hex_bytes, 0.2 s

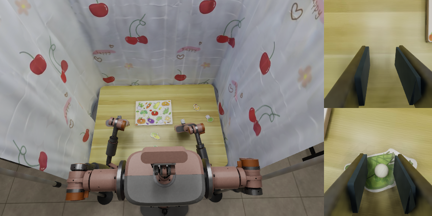R 143 1362 581, -9 87 48, 98 0 19, 26. L -313 1292 564, -1 94 34, 100 0 2, 25. Camera 1382, -1 88 48, 100 1 0

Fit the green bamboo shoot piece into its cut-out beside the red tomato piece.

81C7FB7F57F78097FEB2E800800800800800800AAC
